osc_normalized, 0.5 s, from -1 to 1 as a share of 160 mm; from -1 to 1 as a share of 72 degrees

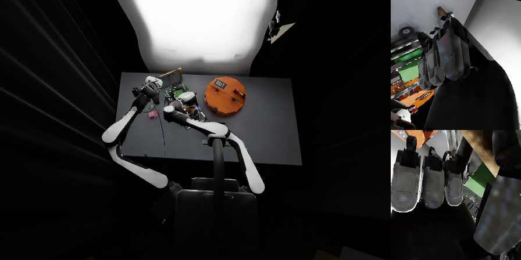R 458 99 90, -2 -6 -100, -92 39 0, 28, tips 31 101 74, 33 47 80, 25 75 10, 40 75 -2, 55 74 -17. L 511 310 122, -22 -42 -88, 96 6 -26, 79, tips 29 -128 72, 32 -23 77, 16 -73 11, 30 -72 -4, 44 -72 -18. Camera -34 59 1192, 31 0 -95, 5 -100 2

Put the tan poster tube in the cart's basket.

[0.005, 0.014, -0.088, 0.005, -0.003, 0.005, -0.10, 0.000, 0.000, 0.000, 0.000, 0.000, 0.000, 0.000, 0.000, 0.000, 0.000, 0.000, 0.000, 0.000, 0.000, 0.000, 0.000, 0.000, 0.000, 0.000, 0.000, 0.000, -0.77, 0.000, 0.000, 0.000, 0.000, 0.000, 0.000, 0.000, 0.000, 0.000, 0.000, 0.000, 0.000, 0.000, 0.000, 0.000]
